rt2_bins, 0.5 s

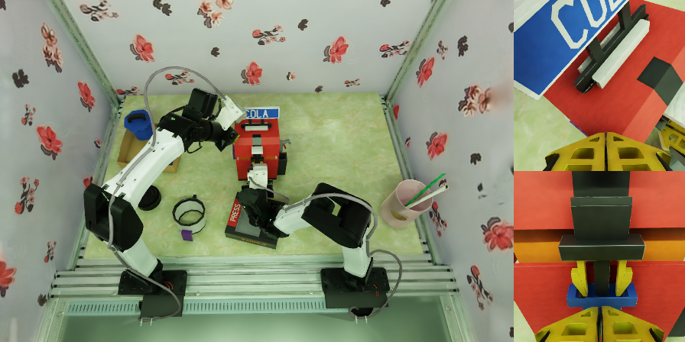R 330 -15 116, 98 2 -20, 2 -100 1, 0. L 386 53 243, 43 -51 -74, -77 -64 0, 0. Camera -158 -15 985, 49 0 -87, -1 -100 -1

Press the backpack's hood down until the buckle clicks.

0 127 129 127 129 128 129 255 123 128 110 128 128 128 255
